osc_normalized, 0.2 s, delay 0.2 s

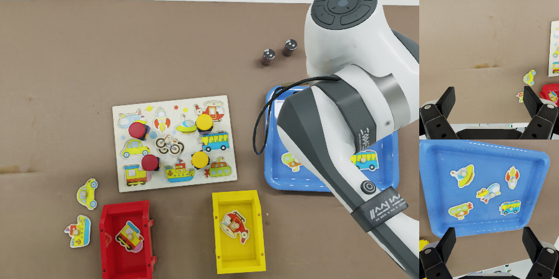R 571 -262 197, -14 -29 -94, 8 -96 29, 88. L 541 466 317, -7 0 -100, -3 -100 0, 88. Camera 423 -11 867, 14 0 -99, 0 -100 1

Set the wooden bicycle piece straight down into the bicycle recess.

[-0.113, 0.488, -0.137, 0.088, -0.080, -0.029, -1.00, 0.000, 0.000, 0.000, 0.000, 0.000, 0.000, -1.00]
